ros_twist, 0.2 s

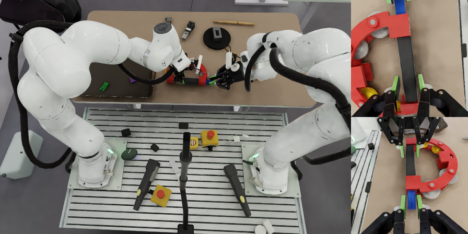R 344 -135 40, 5 82 -57, 100 -6 0, 24. L 353 12 37, -1 -22 -97, -100 7 0, 38. Camera -313 9 1073, 41 2 -91, 4 -100 -1

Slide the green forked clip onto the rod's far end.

right_twist: {linear: {x: 0.016, y: -0.110, z: 0.104}, angular: {x: -0.12, y: 0.54, z: -0.14}}
right_gripper: {position: 0.024}
left_twist: {linear: {x: -0.005, y: 0.100, z: 0.122}, angular: {x: 0.20, y: 0.13, z: 0.35}}
left_gripper: {position: 0.038}
